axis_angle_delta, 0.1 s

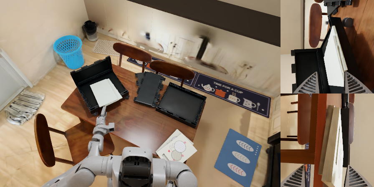R 93 -260 18, 95 -21 -22, 22 -4 98, 74. L 454 273 215, 93 5 -37, -37 -2 -93, 46. Camera -142 -9 1416, 54 1 -84, 6 -100 2

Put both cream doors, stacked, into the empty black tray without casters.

right position: 1.0 -0.3 0.2; rotation: -0.48 -0.88 0.03 0.8; gripper: 7.5
left position: 0.0 0.0 0.0; gripper: 4.8
